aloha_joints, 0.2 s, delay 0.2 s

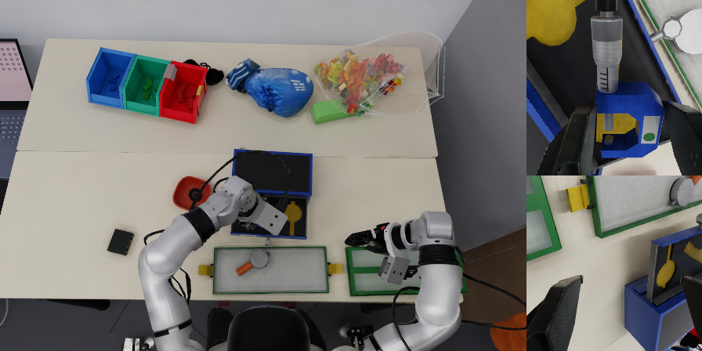R joints -102 -80 97 32 -74 -88 -41, 257 -202 146, 1 58 -82, 4 82 58, 63. L joints -108 40 -96 19 -33 12 -70, 318 26 120, -1 -25 -97, -85 51 -12, 40. Camera 63 20 1018, 37 0 -93, 3 -100 2
[-1.891, 0.702, -1.669, 0.334, -0.578, 0.217, -1.226, 0.49, -1.777, -1.390, 1.691, 0.564, -1.298, -1.535, -0.718, 0.78]

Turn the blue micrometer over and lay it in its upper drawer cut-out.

[-1.918, 0.489, -1.766, 0.595, -0.441, 0.135, -1.356, 0.00, -1.778, -1.393, 1.728, 0.562, -1.300, -1.523, -0.741, 0.79]
